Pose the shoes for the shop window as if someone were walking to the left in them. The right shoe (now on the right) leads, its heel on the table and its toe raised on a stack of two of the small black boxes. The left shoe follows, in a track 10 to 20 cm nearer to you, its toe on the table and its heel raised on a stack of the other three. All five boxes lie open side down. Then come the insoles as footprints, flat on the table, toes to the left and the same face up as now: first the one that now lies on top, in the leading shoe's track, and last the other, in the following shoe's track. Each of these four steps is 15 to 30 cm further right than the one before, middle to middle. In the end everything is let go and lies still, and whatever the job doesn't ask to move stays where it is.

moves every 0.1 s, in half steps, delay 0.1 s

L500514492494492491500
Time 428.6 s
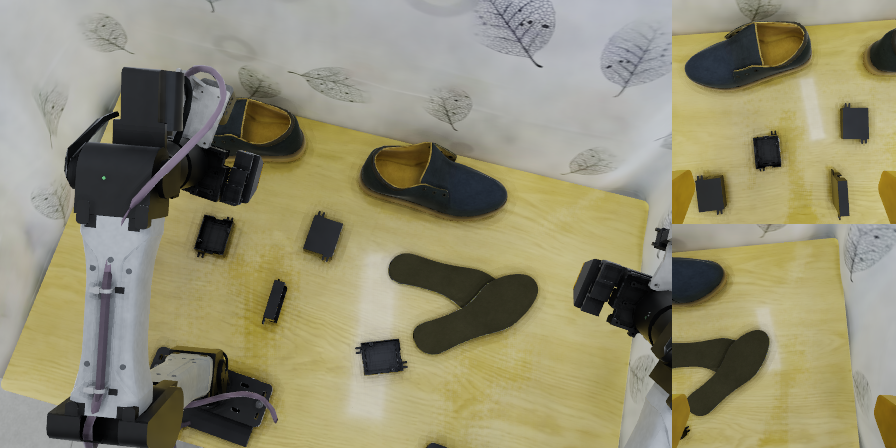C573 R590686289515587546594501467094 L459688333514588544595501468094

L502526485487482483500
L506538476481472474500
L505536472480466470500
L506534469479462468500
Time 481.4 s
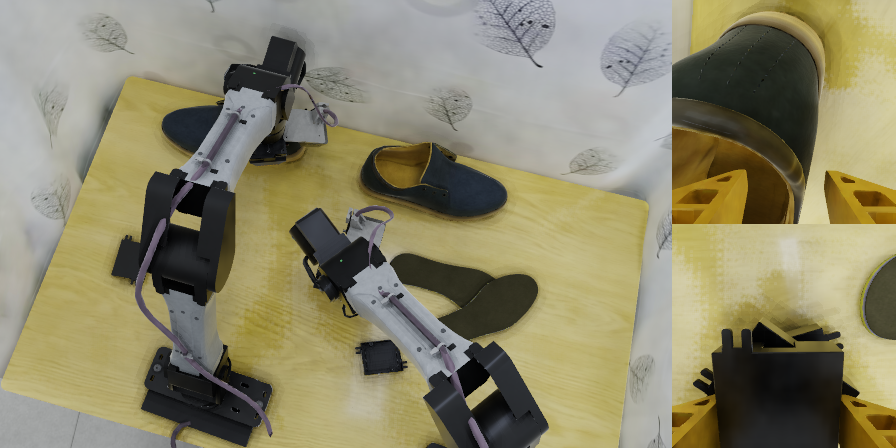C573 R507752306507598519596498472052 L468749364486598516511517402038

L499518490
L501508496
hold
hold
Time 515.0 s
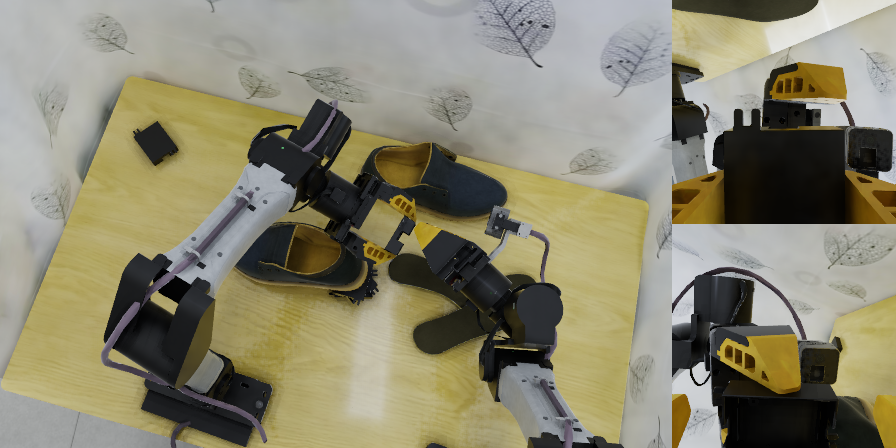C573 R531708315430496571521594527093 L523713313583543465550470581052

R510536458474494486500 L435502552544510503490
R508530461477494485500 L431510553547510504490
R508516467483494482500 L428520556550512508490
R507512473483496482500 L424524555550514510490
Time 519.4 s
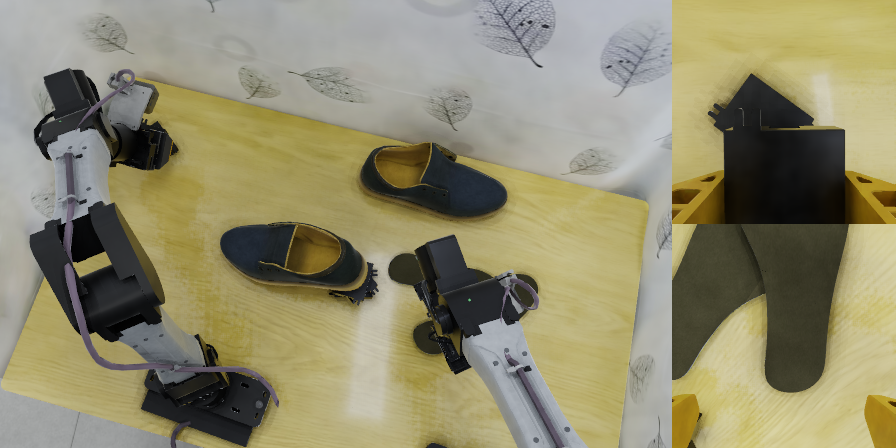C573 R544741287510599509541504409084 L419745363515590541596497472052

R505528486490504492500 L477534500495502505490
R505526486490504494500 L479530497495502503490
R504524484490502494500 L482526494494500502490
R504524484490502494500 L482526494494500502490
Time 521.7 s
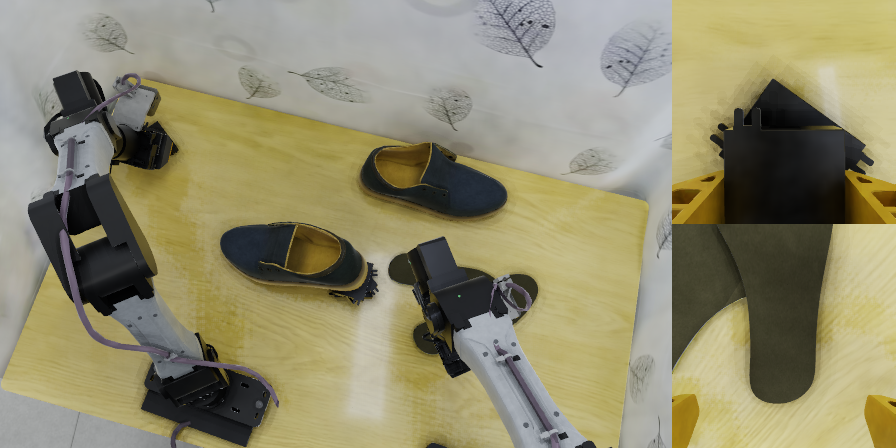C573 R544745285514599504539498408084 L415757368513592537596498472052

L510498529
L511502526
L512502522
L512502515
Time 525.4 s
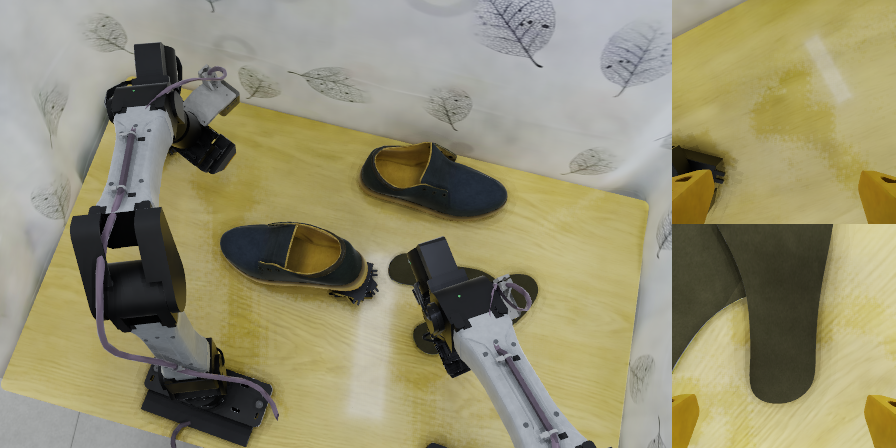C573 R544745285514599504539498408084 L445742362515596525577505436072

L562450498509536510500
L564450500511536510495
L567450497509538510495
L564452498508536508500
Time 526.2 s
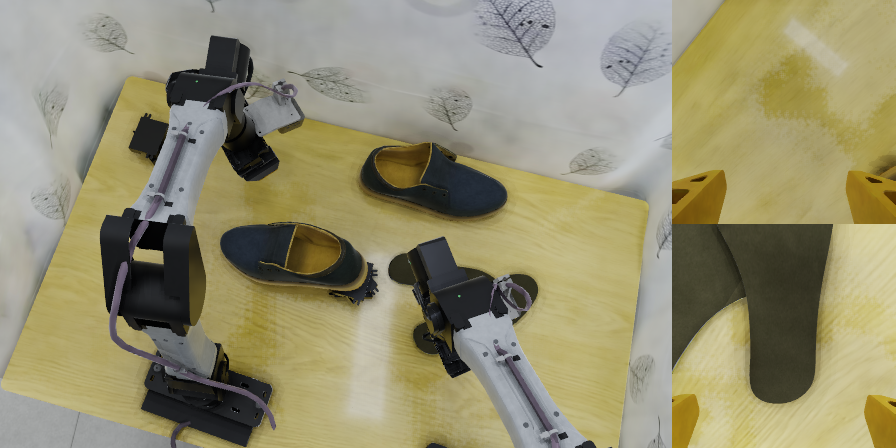C573 R544745285514599504539498408084 L468736356516598515548505413061

L573462493505540503495
L567468497507536502500
L571478494504538501495
L574484489501540502495
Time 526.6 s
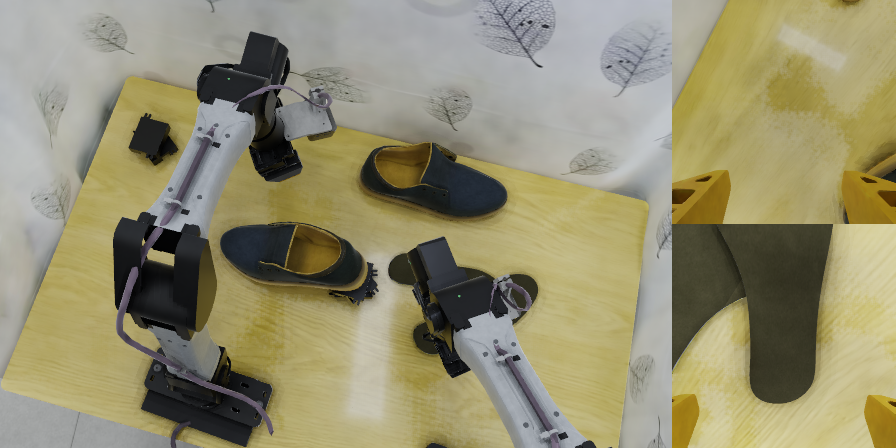C573 R544745285514599504539498408084 L479732354517598512532507405055

L568486492501536502500
L575484493502538499495
L578482490501540498495
L570482492501536498500
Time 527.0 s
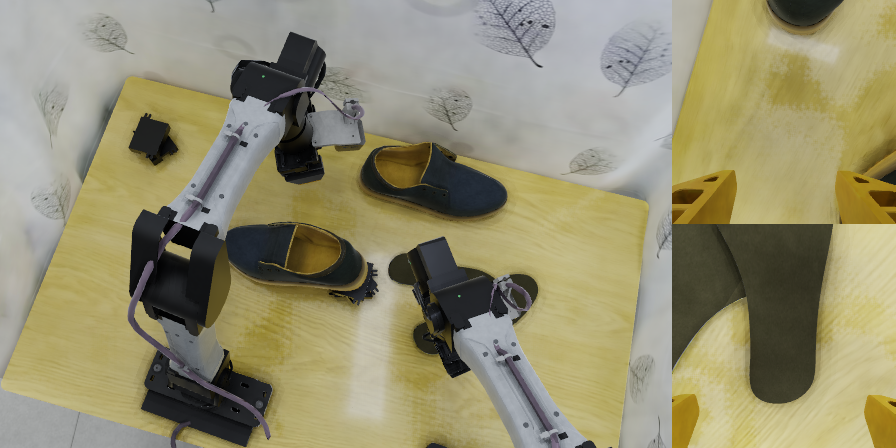C573 R544745285514599504539498408084 L490730351517598507514505401049

L578484490501538496495
L584484488498540494495
L577488488498538494500
L577490486500538492495
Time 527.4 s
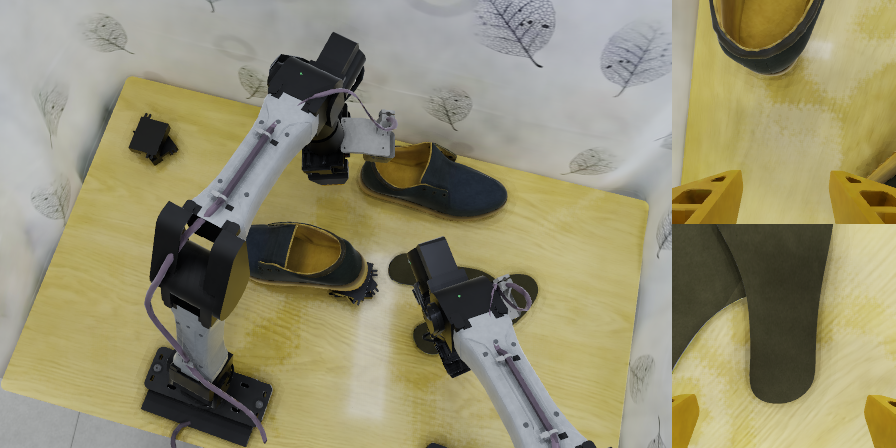C573 R544745285514599504539498408084 L501729348517598503496503400043

L573490487500536492495
L571488487500534492500
L560490491500530492500
L547498492500524492500
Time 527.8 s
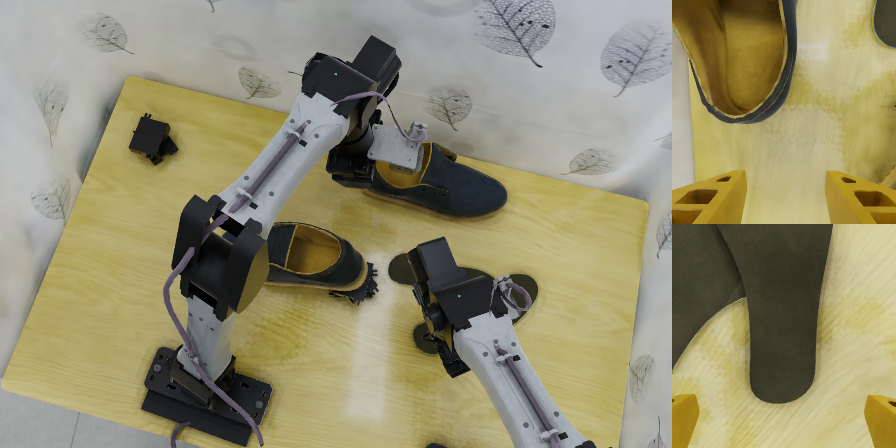C573 R544745285514599504539498408084 L511728345519598498481502402039

L540504494500520492500
L538506494498518494500
L536504495498516494500
L534502497500514494500
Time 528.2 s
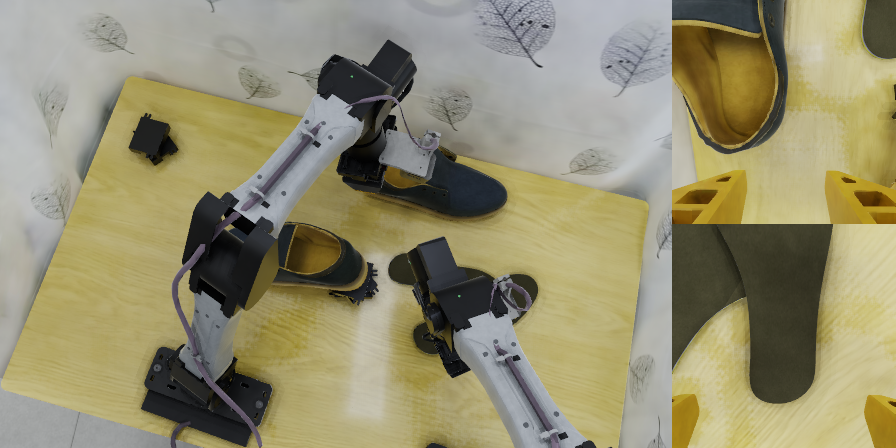C573 R544745285514599504539498408084 L516730344519598496473501404039

L532502496500512494500
L530502496500512494500
L530502496500512492500
L527500499500512492500
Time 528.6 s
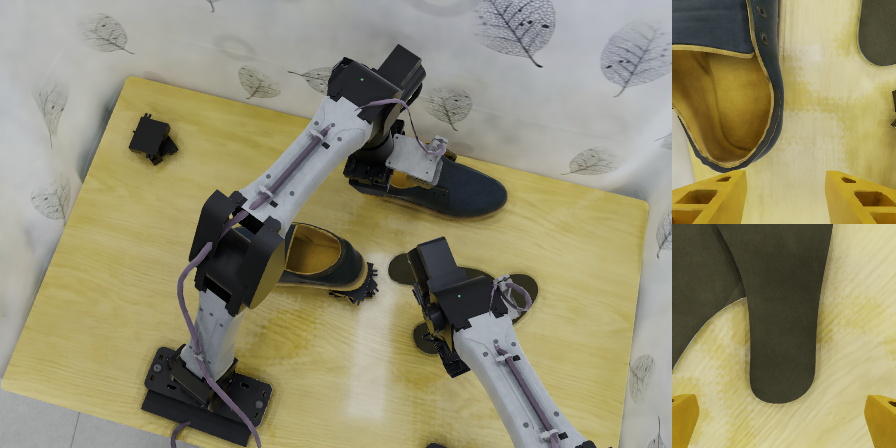C573 R544745285514599504539498408084 L518731343519598494470500405039

L523496500500510494500
L521496503500508494500
L519494501502508493500
L516496500500506494500
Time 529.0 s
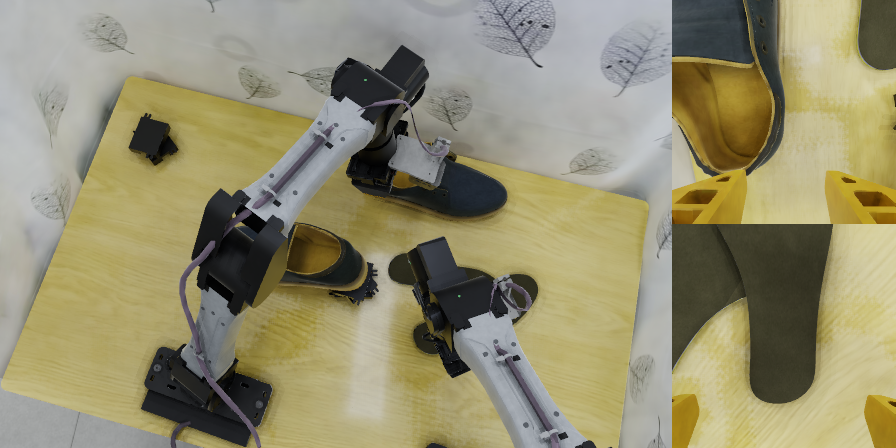C573 R544745285514599504539498408084 L519731343519598494469500405039

L516496500500506494500
L515496500501506496500
L511496501
L504498501
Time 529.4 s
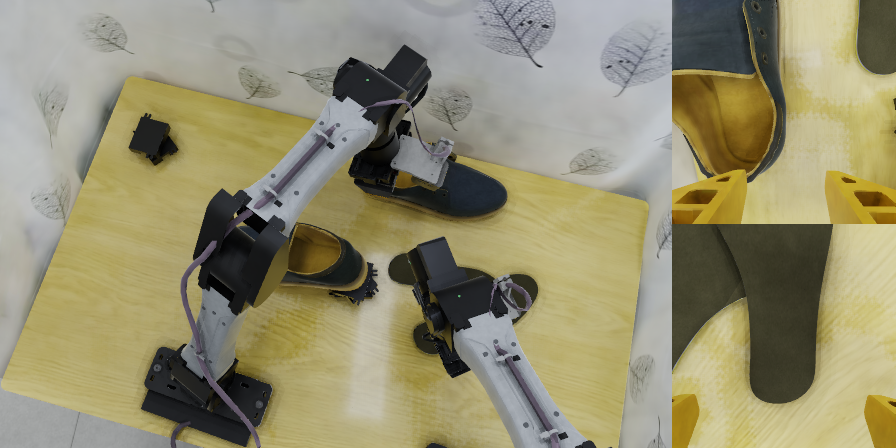C573 R544745285514599504539498408084 L521731343521598494467501406039

hold
hold
hold
L506524500
L512548499500502500500
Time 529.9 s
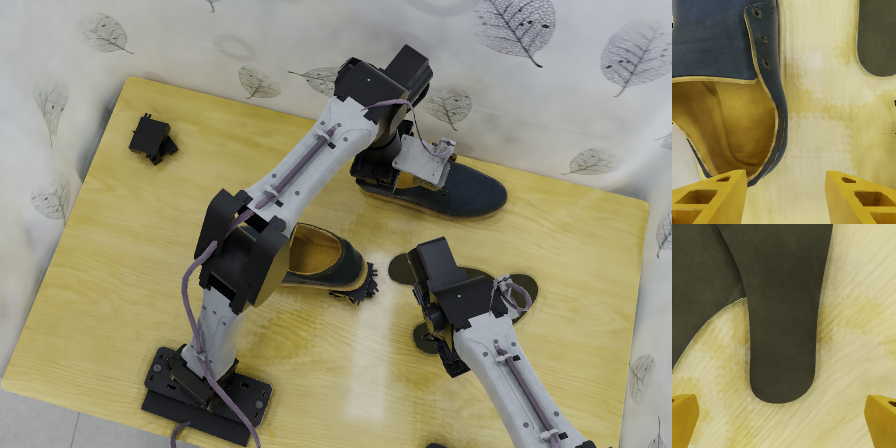C573 R544745285514599504539498408084 L522731343522597494466502406039

L514570492
L505582480491500506500
L501574481491500506500
L497560482491498506500
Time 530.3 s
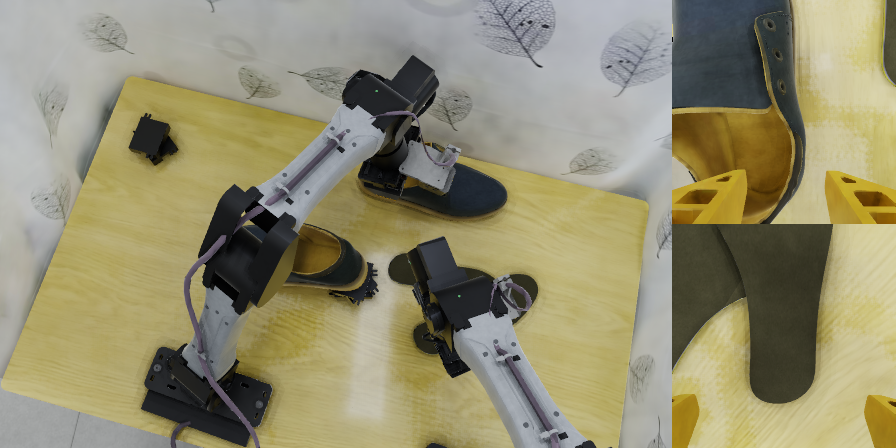C573 R544745285514599504539498408084 L525739344524597496464506407039

L498550484493498506500
L496544485493496506500
L496542485493496506500
L494540485493496506500
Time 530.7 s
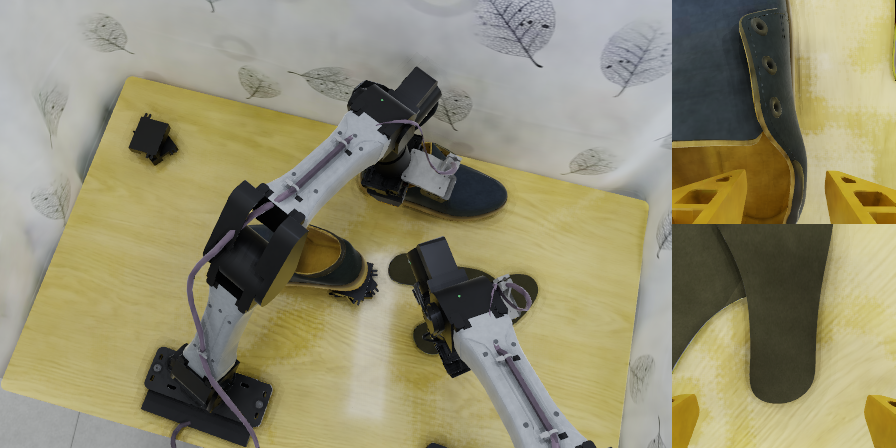C573 R544745285514599504539498408084 L527744344524597496462505407039

L492538486493496506500
L492536484493496506500
L492536486493494506500
L492532486493494506500
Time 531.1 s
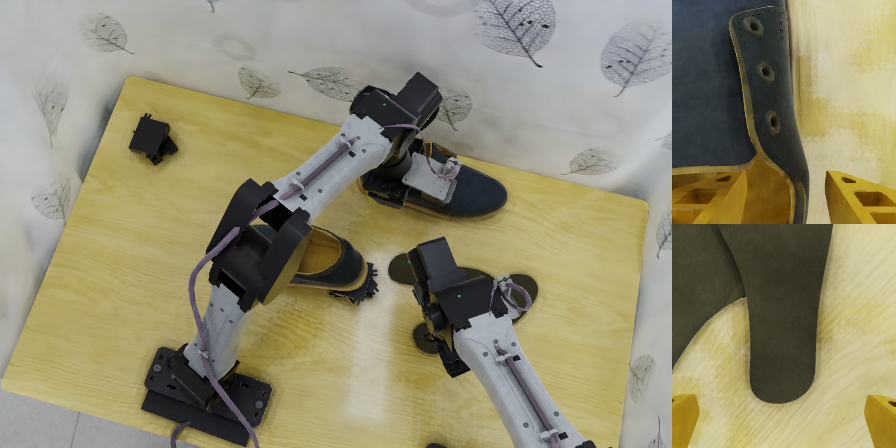C573 R544745285514599504539498408084 L527747344524597496462505408039

L490528484493494506500
L488522485493494506500
L488520487495496505500
L488518487495496503500
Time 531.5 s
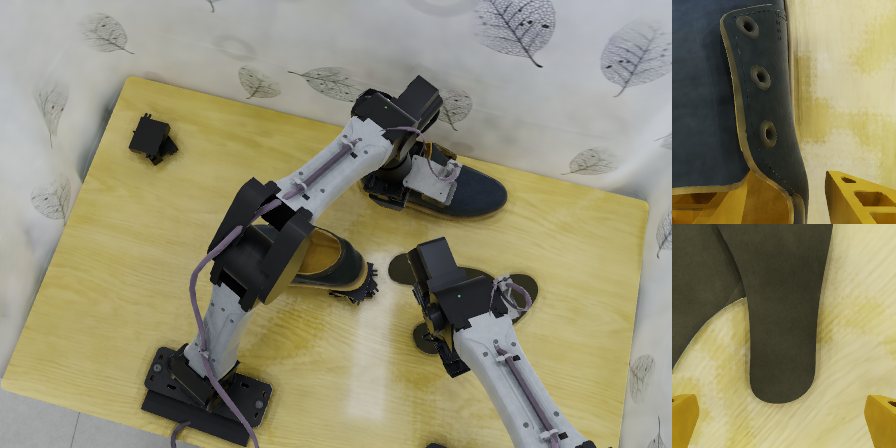C573 R544745285514599504539498408084 L528749343523597495462505407039

L488518487495496505500
L491510490495496503500
L497502497
L497502497
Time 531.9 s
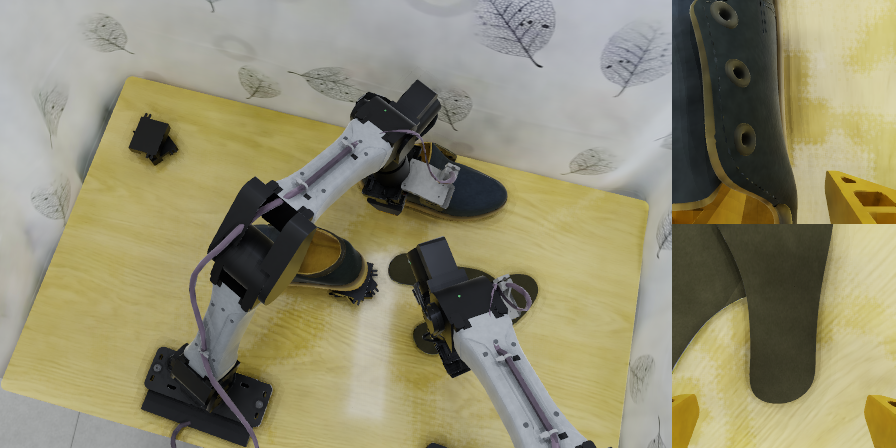C573 R544745285514599504539498408084 L527751342522597494464502407039

L497502497
hold
hold
hold
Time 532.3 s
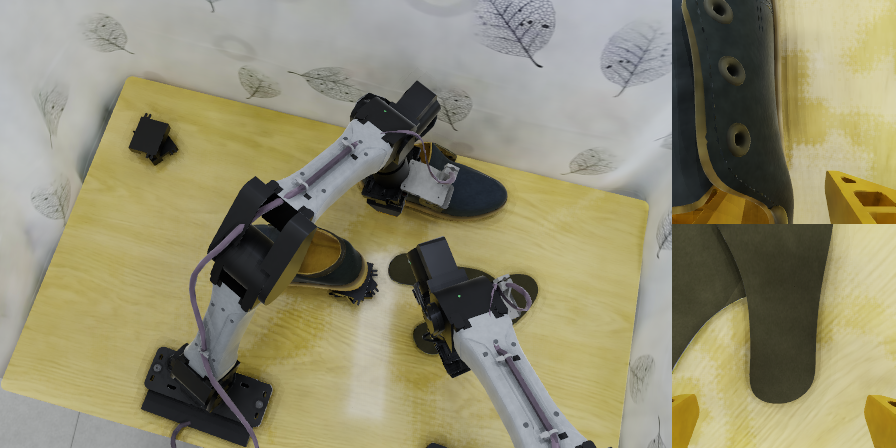C573 R544745285514599504539498408084 L526751342522597493464502407039

L500498500500500500461
L500498500500500500461
L500498500500500500485
L502498506504500499493
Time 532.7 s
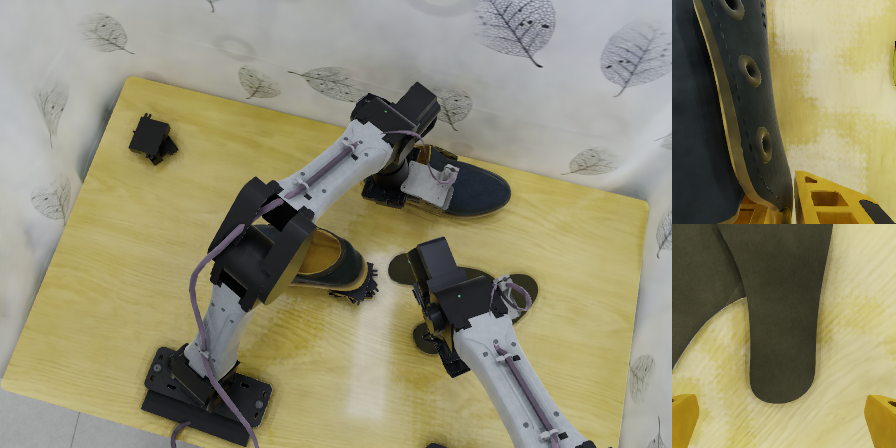C573 R544745285514599504539498408084 L526751341521597492465500406007

L502498506504500499493
L499498504502500499493
L502472508509502496493
L504446509514502490493
L504410499511502489493
L505374488509502485493
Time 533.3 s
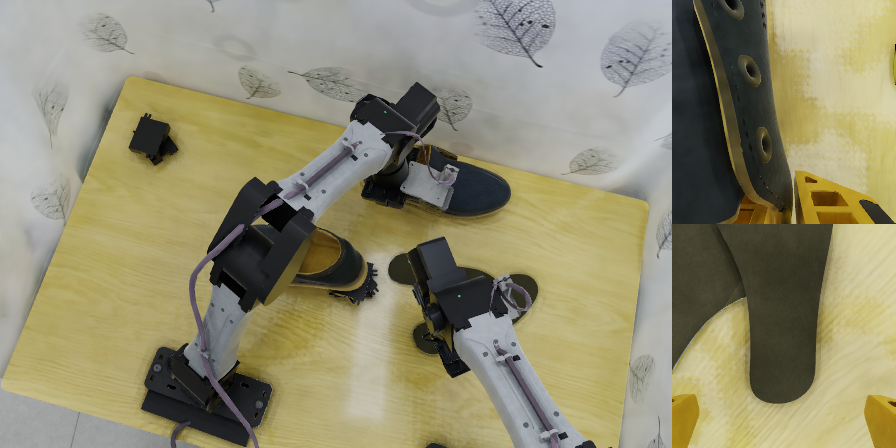C573 R544745285514599504539498408084 L526751341521597493465501406007

L507334480509500481493
L522350496515498477493
L523338494516496473493
L506336476510486477493
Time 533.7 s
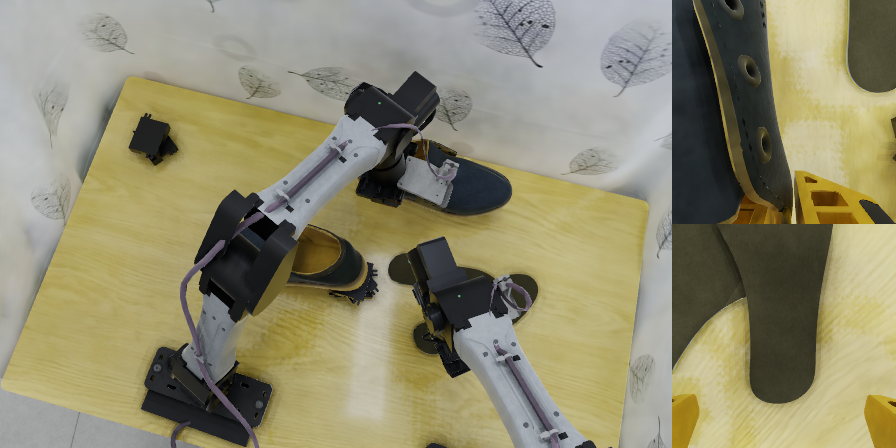C573 R544745285514599504539498408084 L524737338521597492465500406007

L488326462505476480493
L495356474509480479493
L491370480511472480493
L476386471505462486493
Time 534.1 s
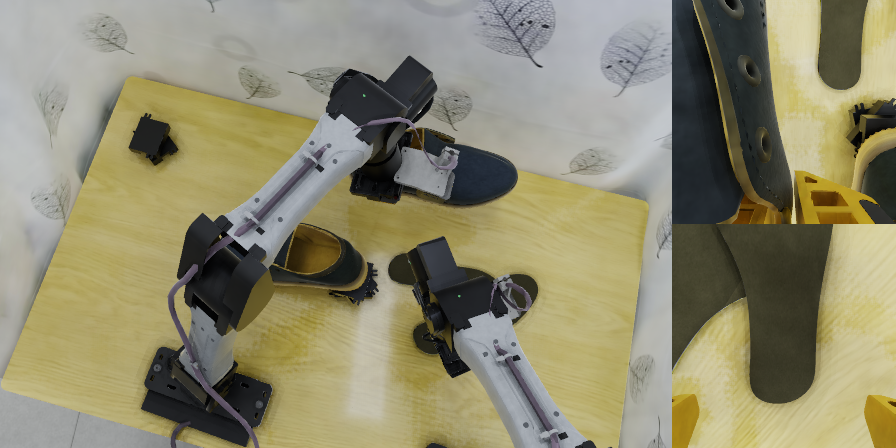C573 R544745285514599504539498408084 L521720333524597495474501403007

L460398465502452491493
L455400470504446493493
L451412478506444492493
L446432477503442497493
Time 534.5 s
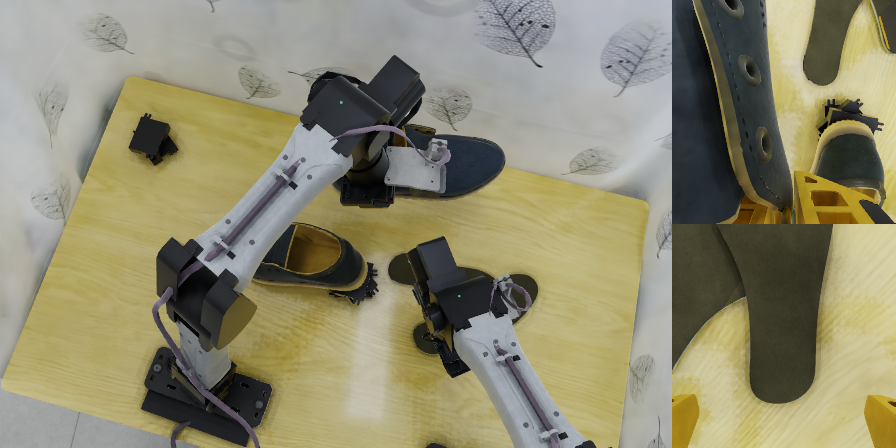C573 R544745285514599504539498408084 L515710327524597497495498400007

L443450480502442499493
L437464479501440502493
L434472484501438502493
L434472484502438501493
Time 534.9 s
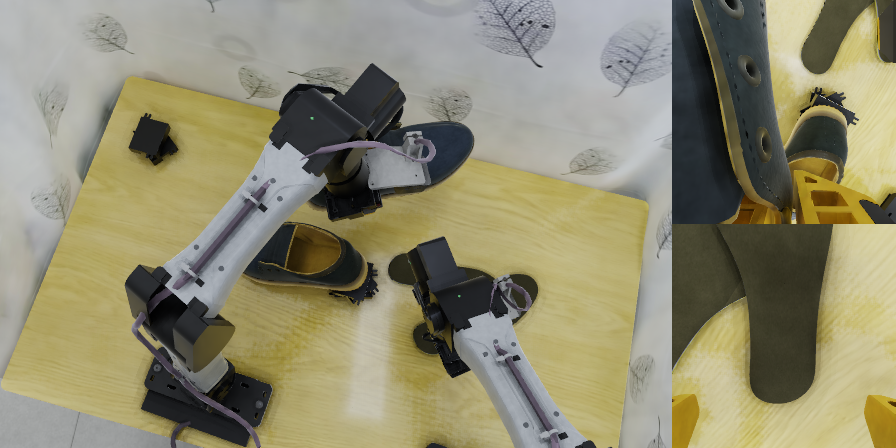C573 R544745285514599504539498408084 L507705323522598502521497402007

L434474486502438501493
L435476488504438501493
L436478492504438501493
L437478496505438503493
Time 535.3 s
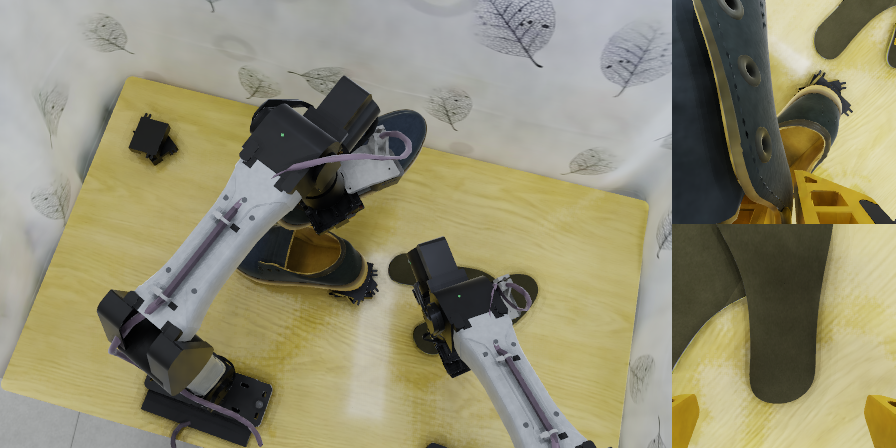C573 R544745285514599504539498408084 L499704320518598505548496412007

L438480502507438502493
L439482506507438504493
L440484509509438504493
L440484514509438504493
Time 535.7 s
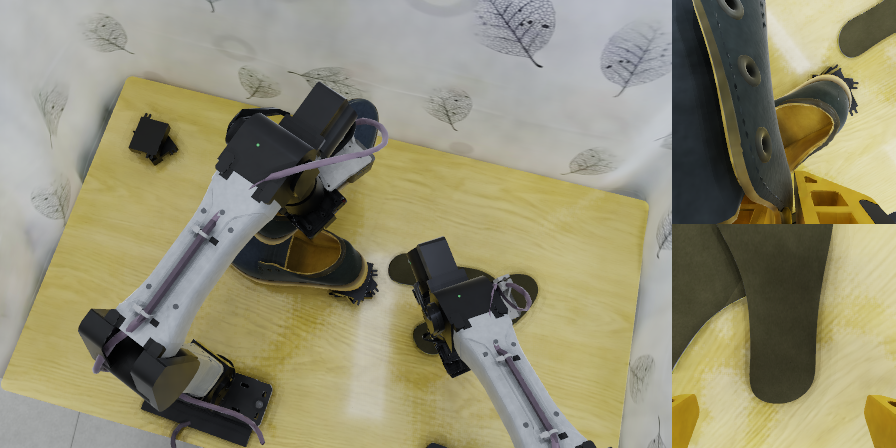C573 R544745285514599504539498408084 L492704320515599509571496430007

L441484518509438504493
L442484524511438503493
L445484527513440503493
L444484531513440503493
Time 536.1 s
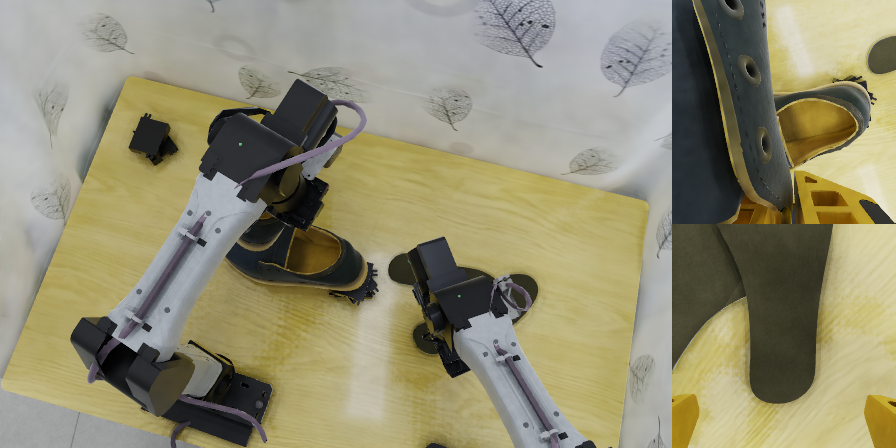C573 R544745285514599504539498408084 L485704322510599512588497453007

L446484537515440502493
L447486541515438502493
L448488545516438504493
L449490549514438505493
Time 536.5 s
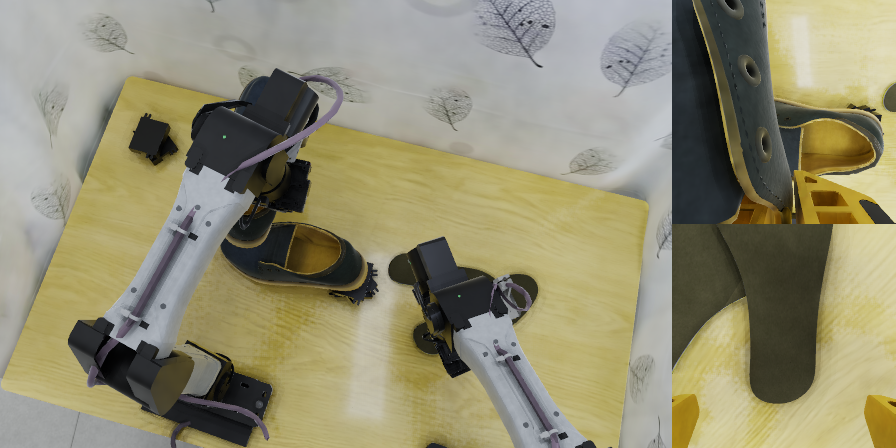C573 R544745285514599504539498408084 L480704327506598517598498479007

L451492556514440505493
L455494564516440504493
L457488571518440506493
L457482573520438505493
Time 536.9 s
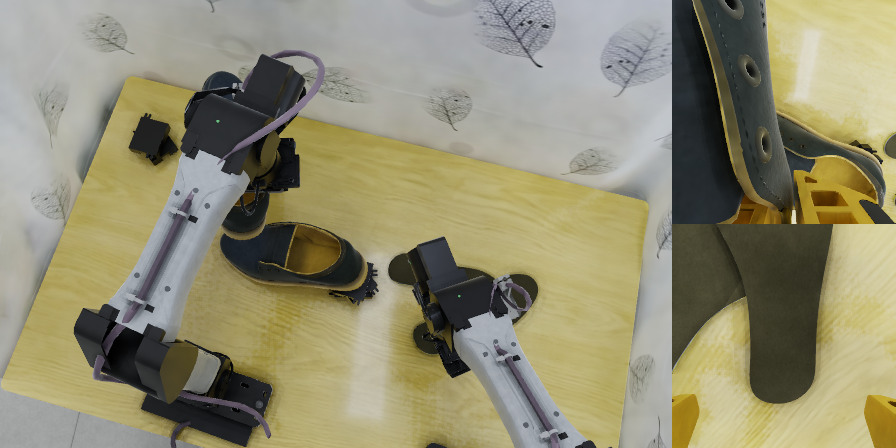C573 R544745285514599504539498408084 L475707334501598520600498507007

L457478580524438504493
L455476580524438504493
L454476578524438504493
L455480580524438504493
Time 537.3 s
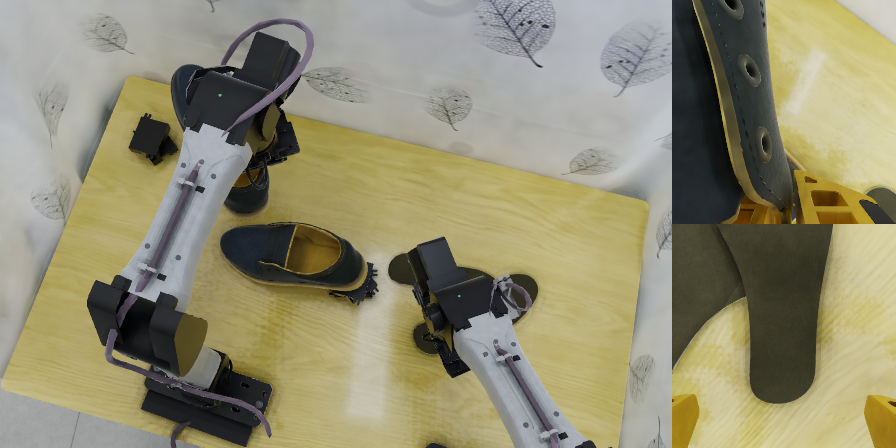C573 R544745285514599504539498408084 L472709344495597523594497534007

L455484580526438505493
L454486578526438505493
L452494577526438505493
L452500577526438505493
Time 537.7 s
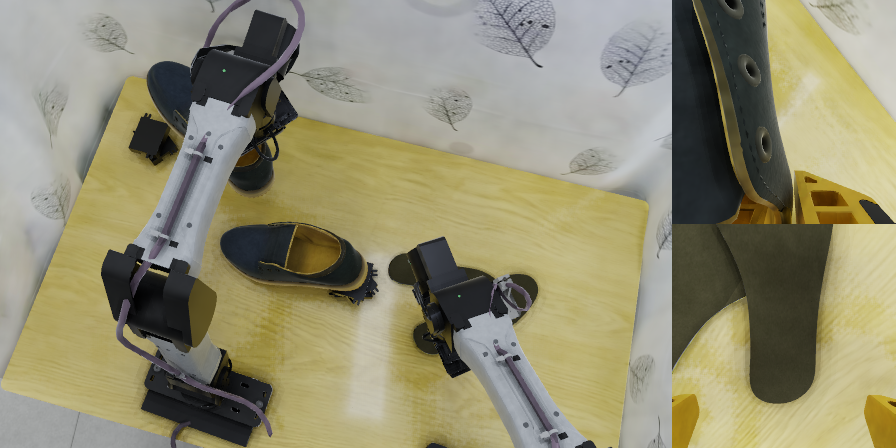C573 R544745285514599504539498408084 L469712355489596527581493558007

L450514571524440506493
L454526568524442506493
L456520551520454507493
L458540530511464511493
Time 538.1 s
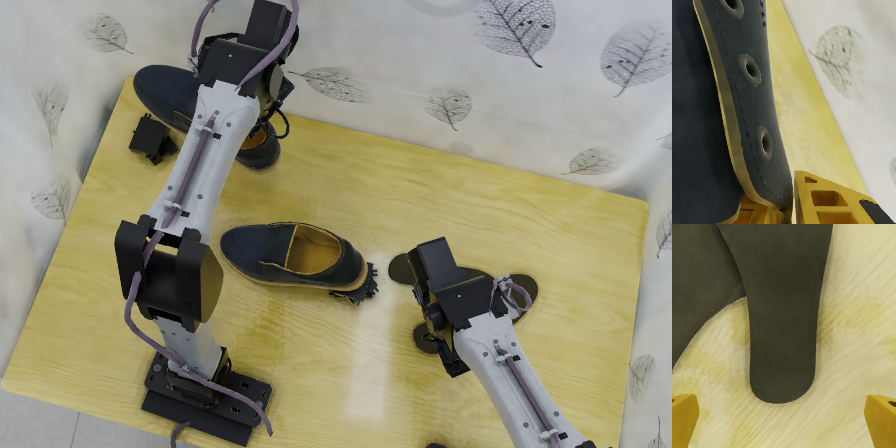C573 R544745285514599504539498408084 L466718366484593532563485576007

L461558517506470513493
L462564514504474514493
L465554509504478514493
L467540507504484514493
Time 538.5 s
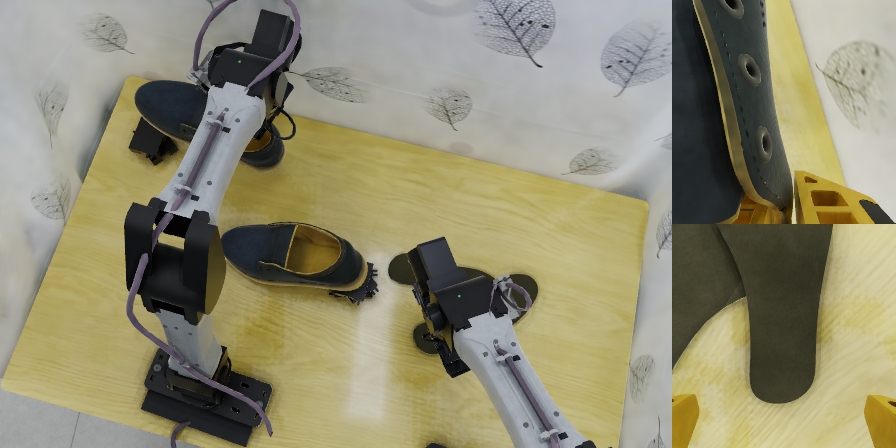C573 R544745285514599504539498408084 L465729369480593532554483583007

L469528506504488515493
L470522504502492516493
L470520504502492516493
L472514503502494514493
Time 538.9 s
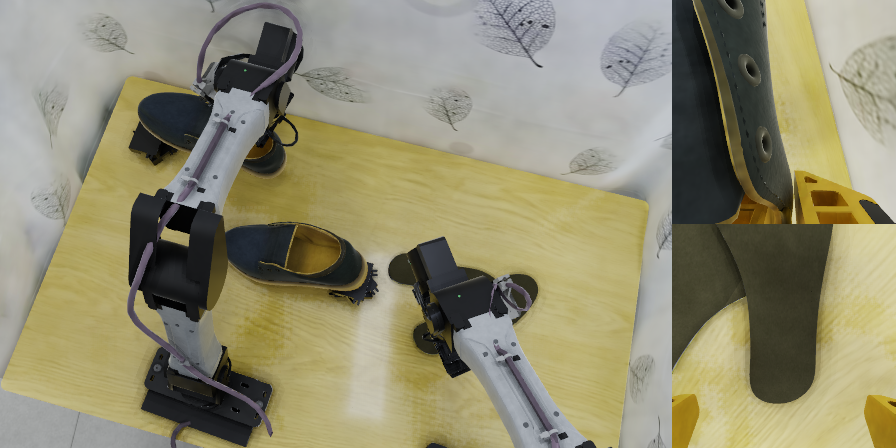C573 R544745285514599504539498408084 L465735369479593531551483584007

L472510505504494514493
L472508505504494514493
L474508505504494514493
L474510505502494514493
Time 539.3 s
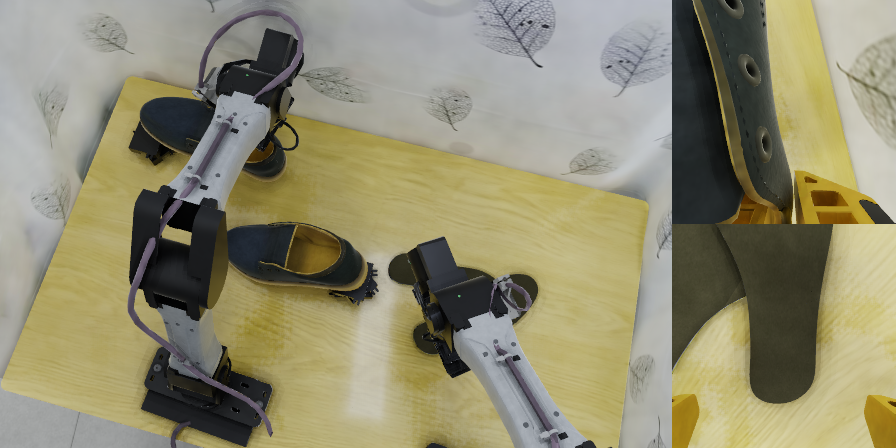C573 R544745285514599504539498408084 L465739369478593531551484585007

L474506505502494514493
L474500505504494514493
L474494505504494514493
L474490505504496514493
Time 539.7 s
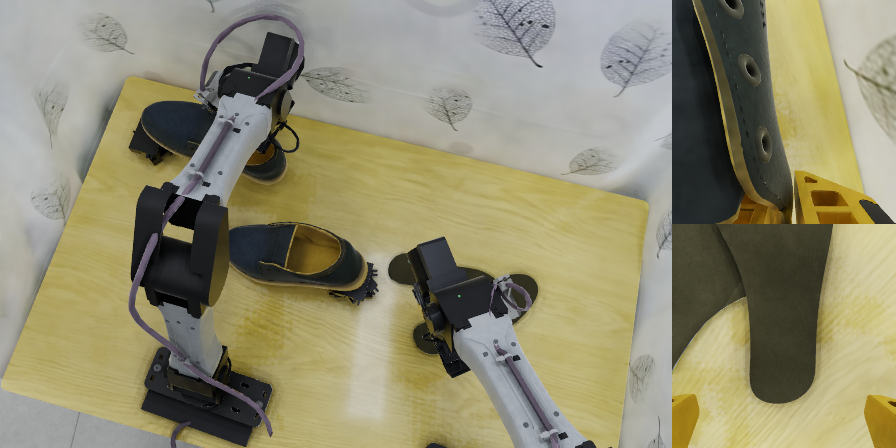C573 R544745285514599504539498408084 L464741369478593530551485585007

L475488507504496514493
L474488505504496514493
L477490506504496514493
L481492505503496510493
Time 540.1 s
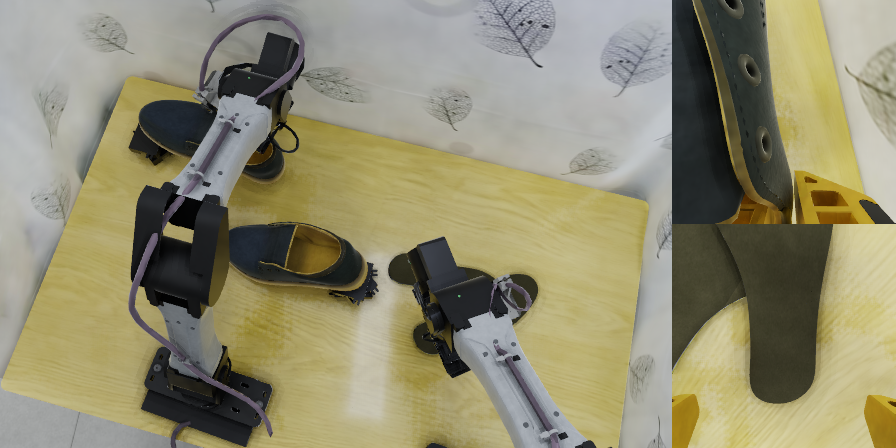C573 R544745285514599504539498408084 L463741369476592531550485585007

L486492504502498506493
L493494504
L497496503
L499496504
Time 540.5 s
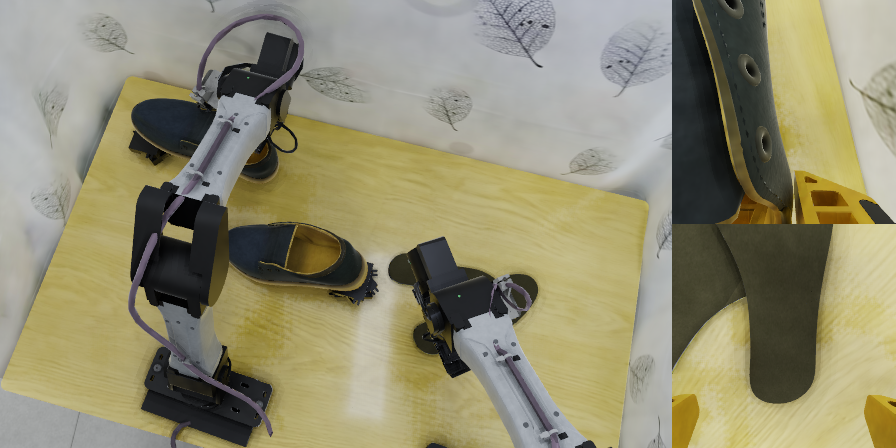C573 R544745285514599504539498408084 L461740369472591530550487586007

L501496504
L501496504
L503496503
L503496503
L503496503
L503496503
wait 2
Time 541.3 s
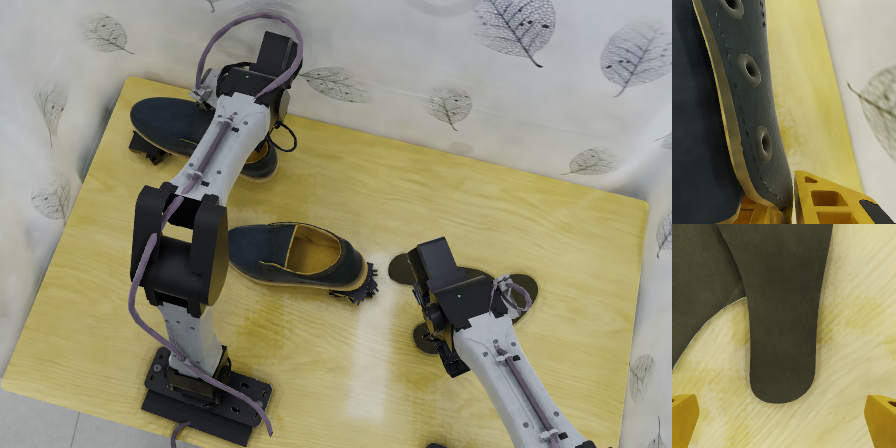C573 R544745285514599504539498408084 L461740369472591531549486586007

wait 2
L499516498501492496493
L498526499500488492493
L496530499500486492493
L497536495498486492493
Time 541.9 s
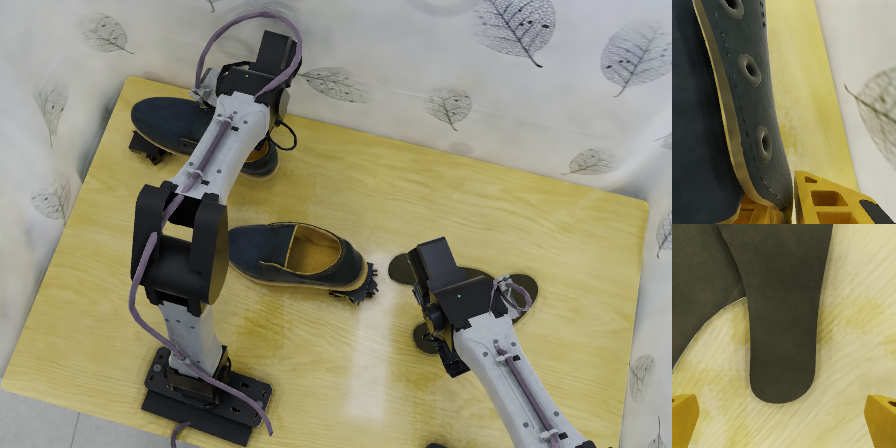C573 R544745285514599504539498408084 L461741370472591531548485586007

L497536490498488494493
L499536488498490494493
L498538484495492497493
L495540483495492497493
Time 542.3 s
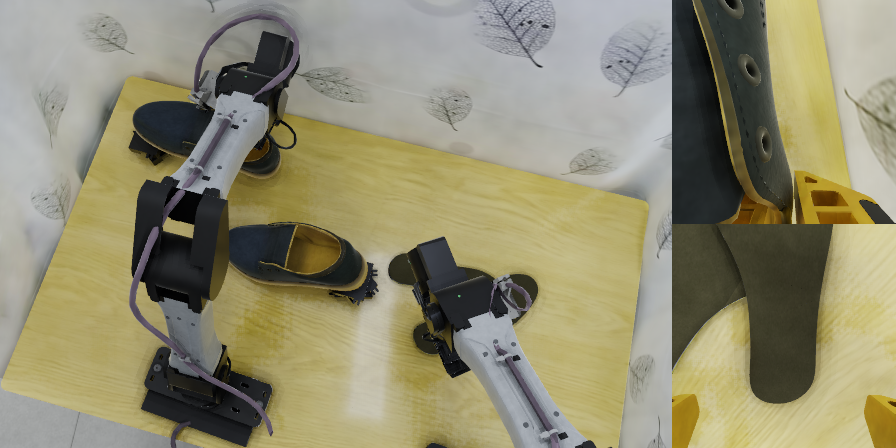C573 R544745285514599504539498408084 L461743371473591532544482588007

L495540483495494497493
L495538483496494499493
L497532482494496500493
L497526482496496499493
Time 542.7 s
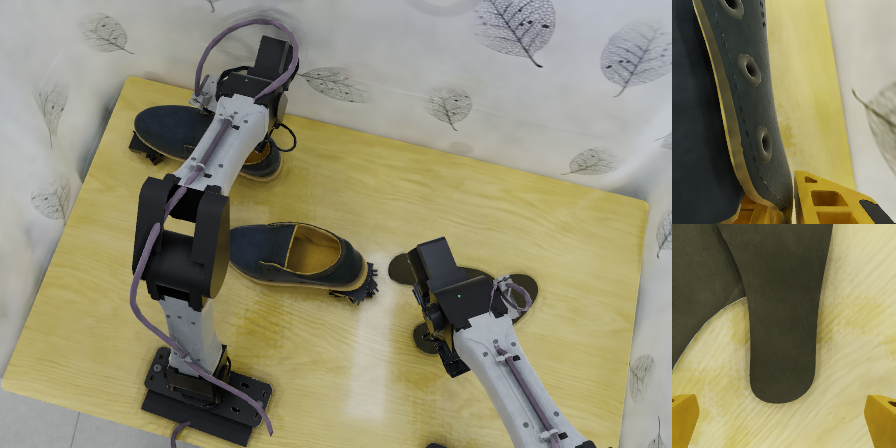C573 R544745285514599504539498408084 L461746371474591531543482588007

L497524482496496499493
L498522484496496499493
L498518484496496499493
L498518484496496499493
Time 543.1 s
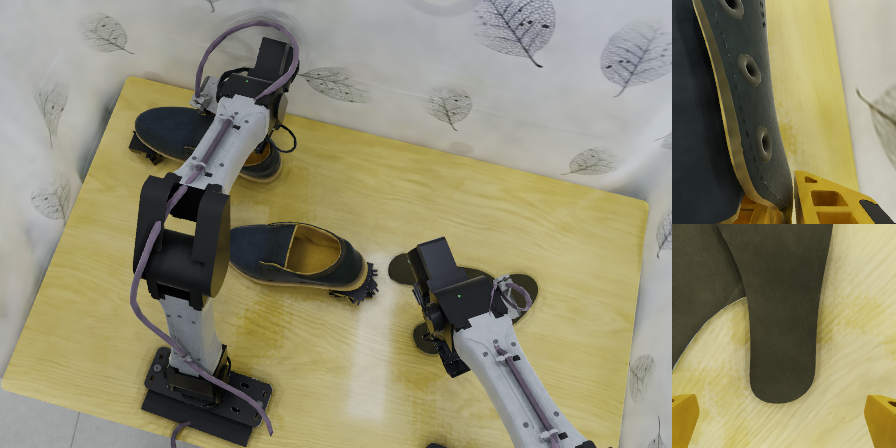C573 R544745285514599504539498408084 L461747371474591531543483589007

L498516486
L500510492
L501504498
hold
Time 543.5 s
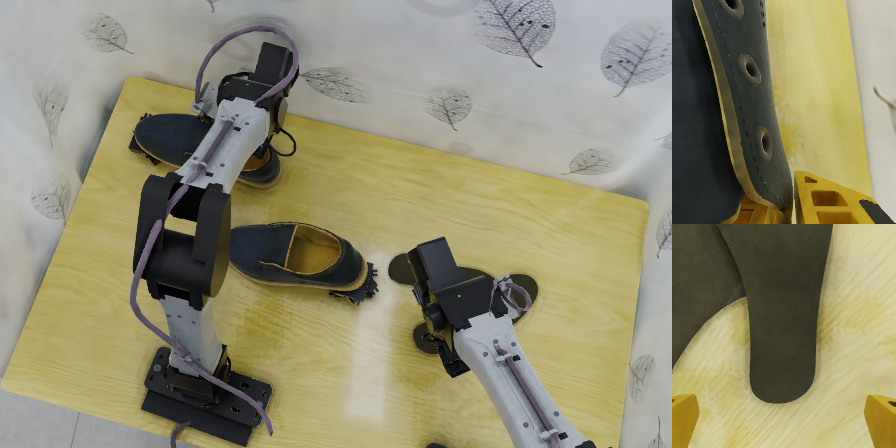C573 R544745285514599504539498408084 L460748369473592529542484589007

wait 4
R505528503
R507550504
R514562498
R513544493493500498500
R513534494
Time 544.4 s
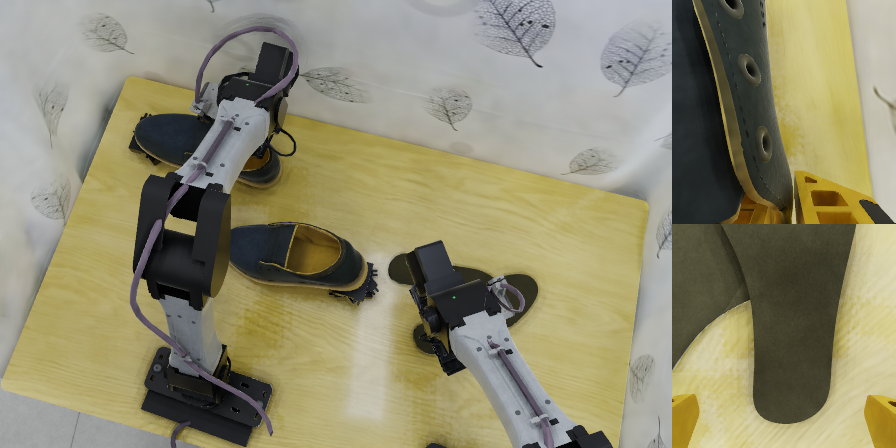C573 R544752286514599506539500408084 L460748369473592529542484589007

R512532499
R514536496
R515532494
R513526494
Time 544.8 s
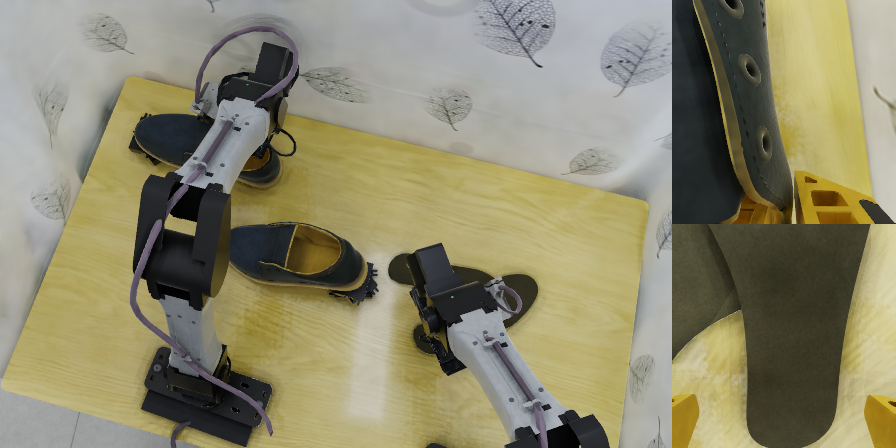C573 R545757286514599506539500408084 L460748369473592529542484589007

R511524495
R511522495
R513522494
R514522496
